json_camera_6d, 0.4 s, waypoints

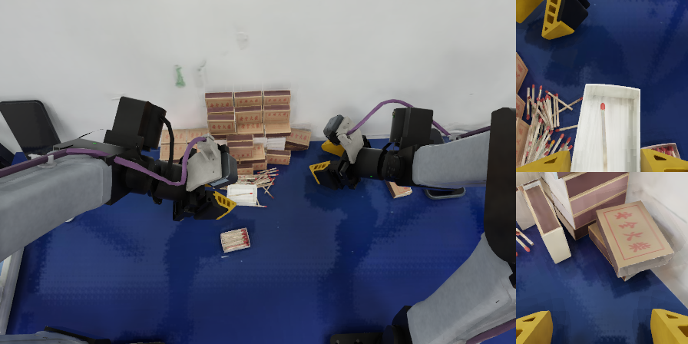R 131 -30 672, -74 -13 66, 51 -76 41, 52. L -50 37 555, 80 22 56, 10 87 -48, 32. Camera 604, 2 -46 -89
{"right": {"position": [0.131, -0.030, 0.672], "rotation": [-0.449, -0.640, -0.624, 0.506, -0.758, 0.412], "gripper": 0.052}, "left": {"position": [-0.050, 0.037, 0.555], "rotation": [0.595, -0.441, -0.672, 0.104, 0.871, -0.480], "gripper": 0.032}}

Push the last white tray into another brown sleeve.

{"right": {"position": [0.119, -0.030, 0.673], "rotation": [-0.427, -0.633, -0.646, 0.477, -0.764, 0.434], "gripper": 0.052}, "left": {"position": [-0.050, 0.037, 0.555], "rotation": [0.595, -0.441, -0.672, 0.104, 0.871, -0.479], "gripper": 0.026}}
